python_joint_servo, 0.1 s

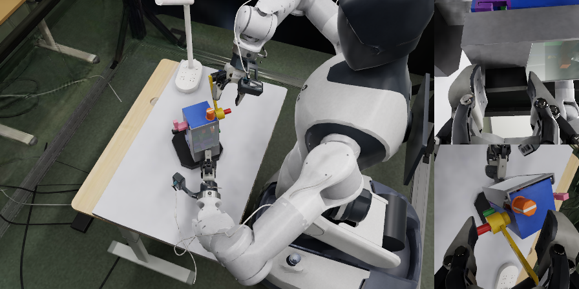R joints 9 -54 10 -112 -4 -36 65, 346 38 337, 13 58 -80, 84 37 40, 69. L joints 31 -33 26 -92 -63 -52 -16, 377 123 123, 39 -92 1, -2 0 100, 48. Camera 110 743 1244, 19 -51 -84, -94 -35 0
right.servo_j([0.164, -0.951, 0.181, -1.962, -0.069, -0.633, 1.129])
right.gripper.move(0.069)
left.servo_j([0.545, -0.581, 0.452, -1.598, -1.094, -0.914, -0.283])
left.gripper.move(0.048)

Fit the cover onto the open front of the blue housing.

right.gripper.move(0.070)
left.servo_j([0.552, -0.598, 0.447, -1.580, -1.101, -0.921, -0.285])
left.gripper.move(0.042)
